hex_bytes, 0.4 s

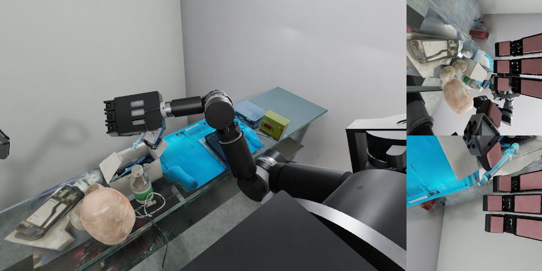R -224 445 505, -42 85 -32, -74 -11 67, 17, tips -22 94 157, -26 115 144, -41 127 114, -37 146 89. L -457 313 279, 98 -19 -3, -8 -26 -96, 40, tips -21 -99 156, -32 -139 155, -37 -159 131, -36 -177 103. Base. Head -36 41. Camera 595, 0 66 75, 100 0 0

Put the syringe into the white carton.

8E27CC88F80A7927B1DDD800800800800800800800800800800800800800800800800800800AD880080080080080080080080080080080080080080080A800800
